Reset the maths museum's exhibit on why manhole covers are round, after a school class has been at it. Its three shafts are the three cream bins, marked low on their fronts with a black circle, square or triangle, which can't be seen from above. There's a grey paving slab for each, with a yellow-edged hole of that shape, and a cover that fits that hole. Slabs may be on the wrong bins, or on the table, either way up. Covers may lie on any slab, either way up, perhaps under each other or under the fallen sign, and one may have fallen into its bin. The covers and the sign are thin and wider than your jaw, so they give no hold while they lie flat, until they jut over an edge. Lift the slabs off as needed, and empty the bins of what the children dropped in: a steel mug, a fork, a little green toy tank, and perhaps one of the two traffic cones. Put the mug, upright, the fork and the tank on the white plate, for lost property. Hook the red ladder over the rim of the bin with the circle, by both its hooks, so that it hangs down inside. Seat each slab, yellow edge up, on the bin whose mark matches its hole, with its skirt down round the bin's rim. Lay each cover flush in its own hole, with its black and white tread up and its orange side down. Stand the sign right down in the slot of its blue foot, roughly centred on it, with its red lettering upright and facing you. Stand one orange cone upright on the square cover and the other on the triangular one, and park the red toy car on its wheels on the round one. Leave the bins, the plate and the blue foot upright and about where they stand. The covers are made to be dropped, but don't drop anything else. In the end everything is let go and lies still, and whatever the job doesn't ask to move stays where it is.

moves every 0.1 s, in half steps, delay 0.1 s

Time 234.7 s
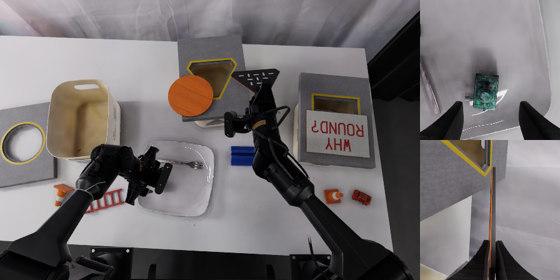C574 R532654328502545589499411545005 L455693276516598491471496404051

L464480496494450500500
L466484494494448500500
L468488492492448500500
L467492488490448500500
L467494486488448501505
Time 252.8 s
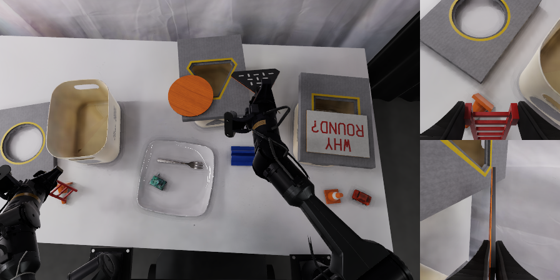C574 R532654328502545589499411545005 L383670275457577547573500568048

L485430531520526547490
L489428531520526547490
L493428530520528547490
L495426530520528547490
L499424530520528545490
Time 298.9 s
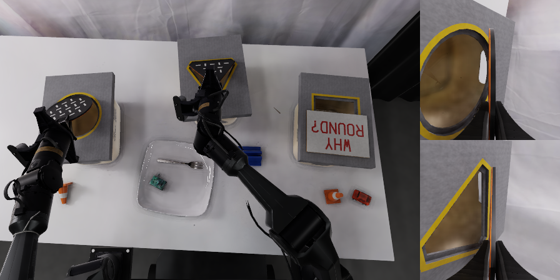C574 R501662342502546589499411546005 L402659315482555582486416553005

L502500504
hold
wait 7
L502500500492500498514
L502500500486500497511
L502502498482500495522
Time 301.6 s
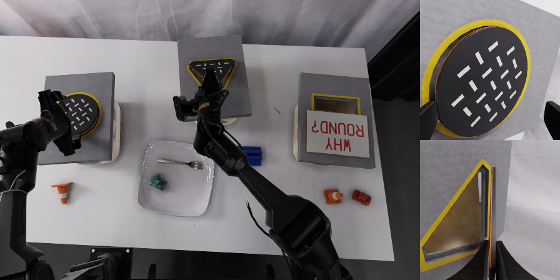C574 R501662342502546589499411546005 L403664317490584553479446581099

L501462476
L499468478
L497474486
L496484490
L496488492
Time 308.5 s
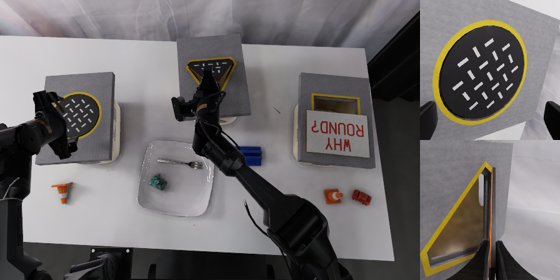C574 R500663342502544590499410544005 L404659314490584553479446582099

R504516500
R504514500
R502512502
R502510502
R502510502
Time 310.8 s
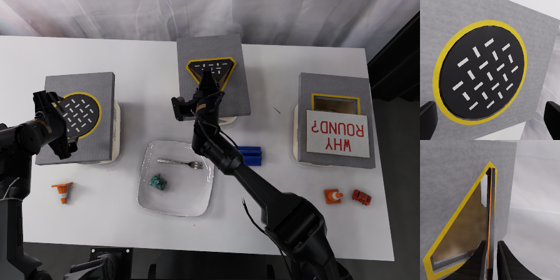C574 R500665344503545589497411545021 L404659314490584553479446582099

R502496504484500501519
R502498506484502501527
R502500506482502501518
R500498502482500501527
R500496500482500501519
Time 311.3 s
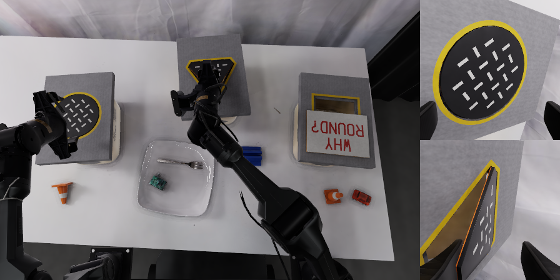C574 R500664345504554584497416554065 L404659314490584553479446582099

R500492496484500501528
R498490494484500501519
R497492488488500501516
R497496484490500500507
R497496478
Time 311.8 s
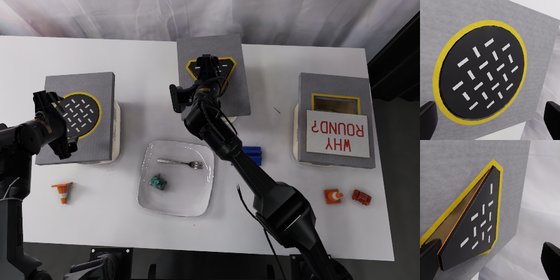C574 R500662344505561579497421561099 L404659314490584553479446582099

R495490474
R491488476
R491472476
R491458474
R491464478
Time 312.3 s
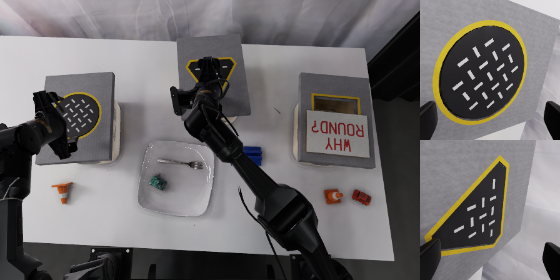C574 R501661341507563578496422563099 L404659314490584553479446582099

R491470484
R489480488500496504500
R492486490
R492488490
R492488492
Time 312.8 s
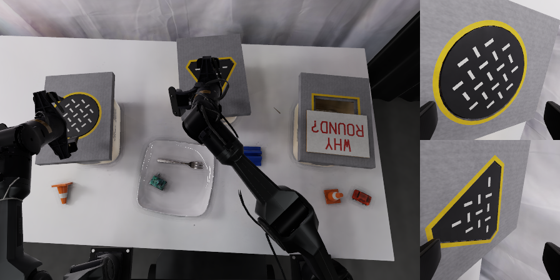C574 R501658340506562578496422562099 L404659314490584553479446582099

R492494492
R492498494
R496500498
hold
hold
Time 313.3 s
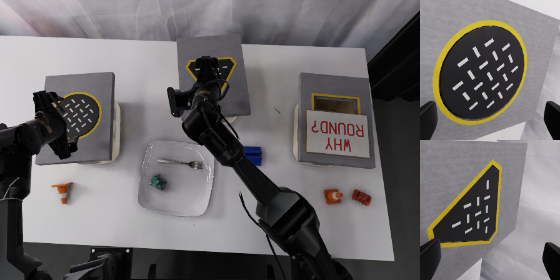C574 R500657339504562578497422563099 L404659314490584553479446582099

hold
R516502501498506506500
R530502501497512512500
R556502499493522522489
R574500502489530529489
R588500502488536535486
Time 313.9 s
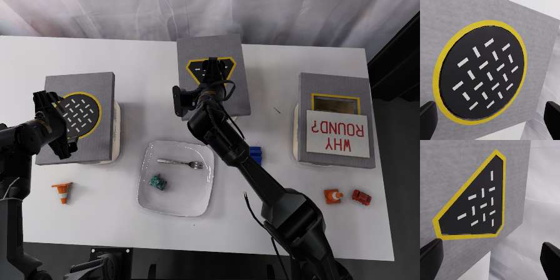C574 R506657338506566575508425566089 L404659314490584553479446582099

R594502502488538535491
R568506499491528524495
R566508499491528524491
R572508495491530526491
R556506497493524522495
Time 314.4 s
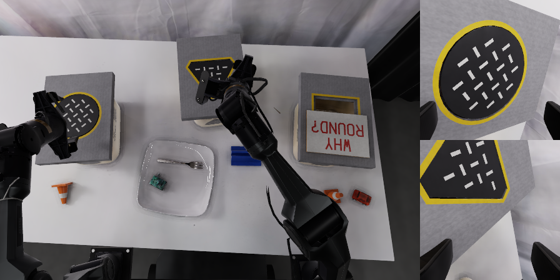C574 R521658336508573568536434566072 L404659314490584553479446582099

R566504499495528524491
R572504497493532526491
R558504497495526522495
R564506497495528522491
R572506495493532524491
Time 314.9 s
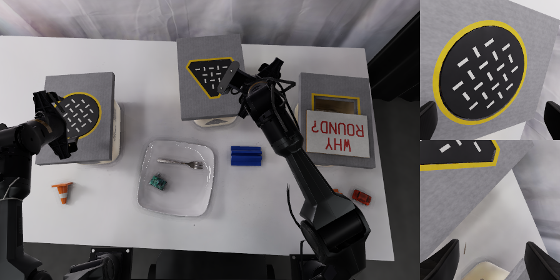C574 R533658335510577562556444561059 L404659314490584553479446582099

R558506497495526520500
R566506495495530522491
R574508490495532524492
R560508493495526520500
R566508493497530522493
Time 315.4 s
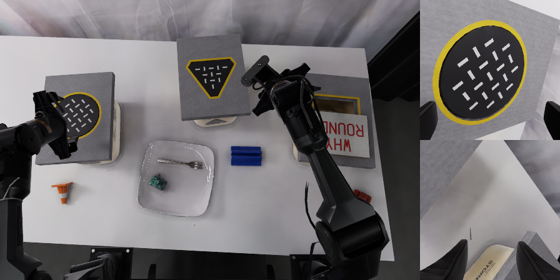C574 R546659333510582557575456550047 L404659314490584553479446582099

R572508493497532524493
R558508493497528520500
R566508493497530522500
R570510491497532524500
R558508491497528520500
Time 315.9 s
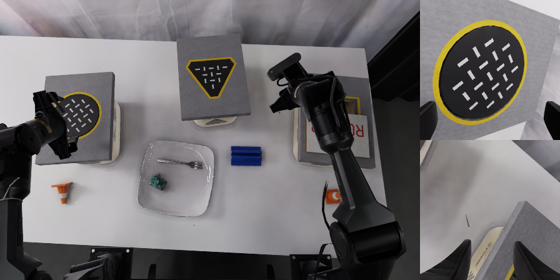C574 R558661330510585552588469535040 L404659314490584553479446582099

R564508491499530522500
R572510489499534522500
R562510491499528518500
R566512491497530520500
R566514489497532522500
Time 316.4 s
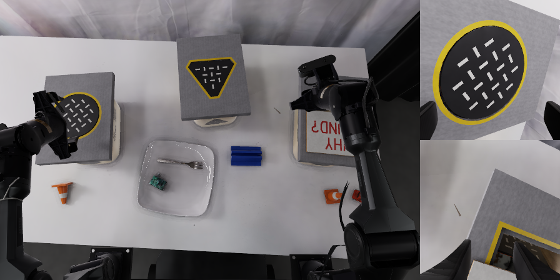C574 R571662328509587548597481517040 L404659314490584553479446582099

R558514489499528520500
R555516487499526518500
R548516490499522514500
R544514492499522514500
R538512494499518512500
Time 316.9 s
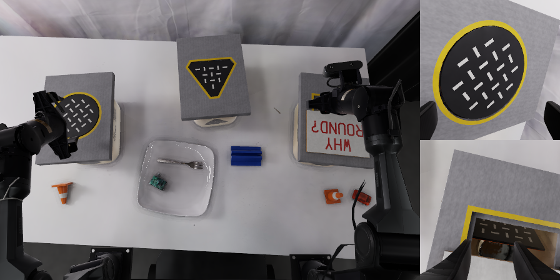C574 R581665325507590544600493500040 L404659314490584553479446582099

R530508497500514508500
R526508497500512506500
R522510497500512506500
R522508499500510506500
R522506499500510506500
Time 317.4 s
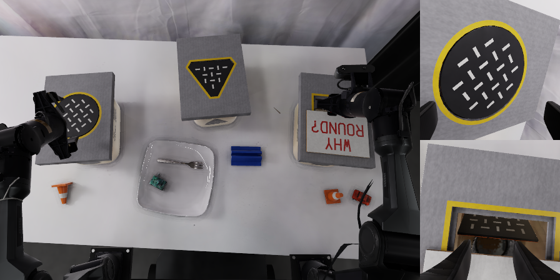C574 R585667324506590542600497493040 L404659314490584553479446582099

R522508499500510506500
R520508499500510506500
R514508499500508504500
R510506502
R506504504
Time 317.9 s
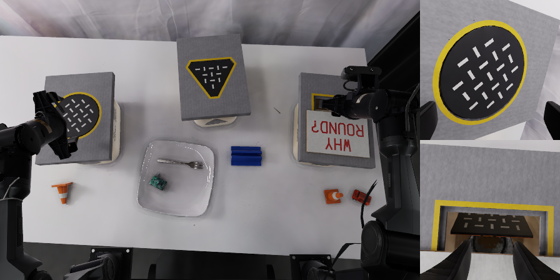C574 R588668323505591542599499489040 L404659314490584553479446582099

R506502504
R506502504
R506502504
R504502502
hold
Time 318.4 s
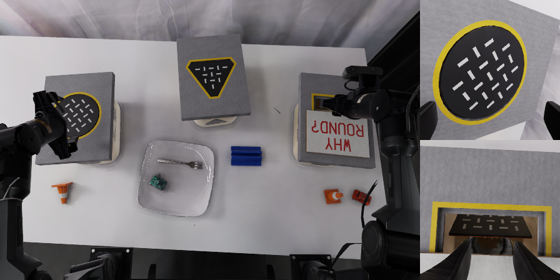C574 R588667323506590543599500487040 L404659314490584553479446582099

hold
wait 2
R498518506
R499534514
R499542512
R498542508
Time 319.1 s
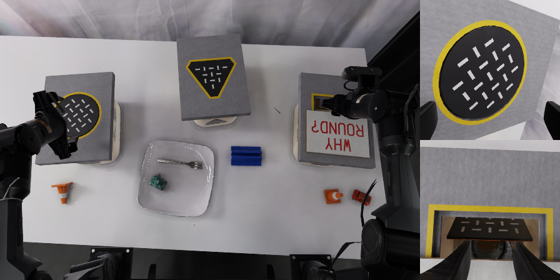C574 R589671325506590543599500487040 L404659314490584553479446582099

R496528494
R493514482
R493506474
R492502466
R492502462
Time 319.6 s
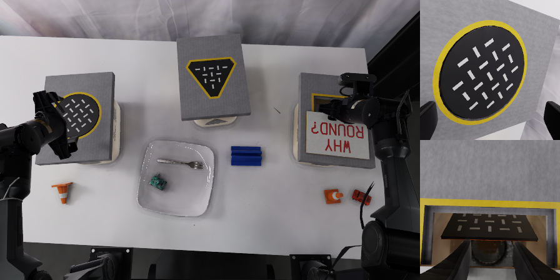C574 R588674322506590544599500486040 L404659314490584553479446582099

R492504460
R492506460
R494506458
R494506468
R495508470494498500500
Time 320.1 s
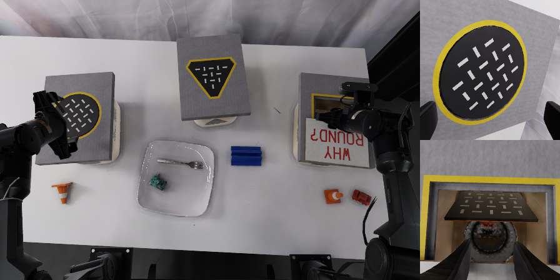C574 R587674316506589545599500486040 L404659314490584553479446582099

R497508472494498500500
R497510470494498500500
R497510476494498500500
R497510474494498500500
R497510472494496500500
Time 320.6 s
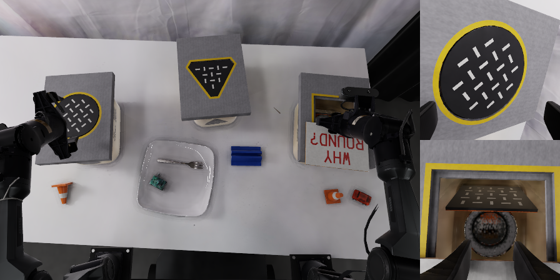C574 R587673313506589545599501486040 L404659314490584553479446582099

R497510470494496500500
R497512472494498500500
R497512478494498500500
R497512482492498500500
R497512484492498500500
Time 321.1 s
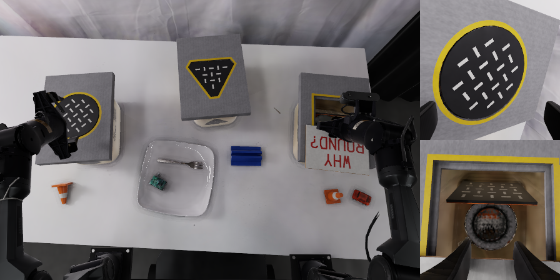C574 R587673311506589546599501486040 L404659314490584553479446582099

R497512484492498500500
R497512484492498500500
R497512484492498500500
R497512486492498500500
R497510488494498500500
R498510490
R500508490
R500508492
R498508494
R498508494
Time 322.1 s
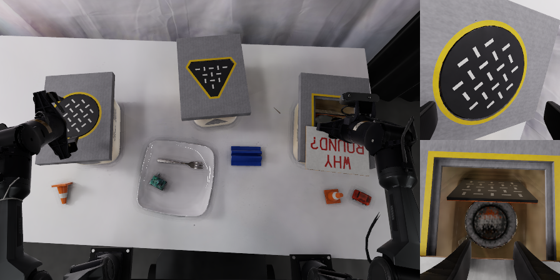C574 R587673310505589545599501487040 L404659314490584553479446582099

R500506494
R500484498
R500462502
R498444504502504502500
R497426514514508505500
R495424518533514510500
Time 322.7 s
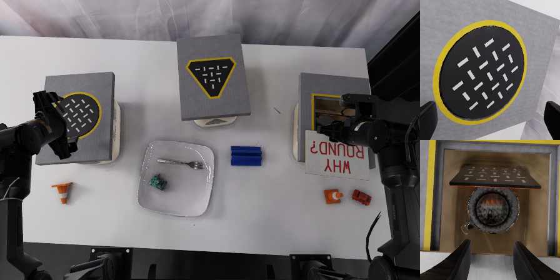C574 R586672306503593537599501488040 L404659314490584553479446582099

R491426516545520516500
R486436511553526521500
R486444511555530523500
R488448509557532523495
R490448508557534523495
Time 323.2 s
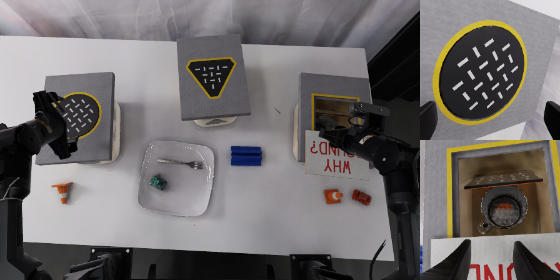C574 R581667302497584555595519475038 L404659313490584553479446582099

R492450506557534521500
R494450504557536521500
R496452502555536523500
R496452500555536523500
R496450496553536523500
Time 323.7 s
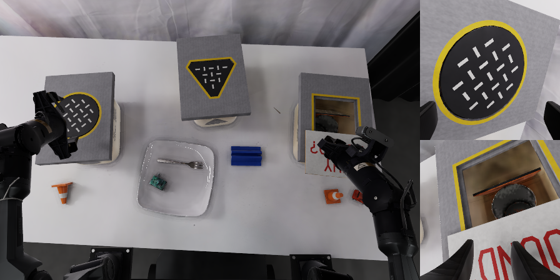C574 R578667297499567574582543463036 L404659313490584553479446582099

R498450494553536521500
R500450490551538524500
R501450486549538526500
R505450482547540528495
R509448480545540530495
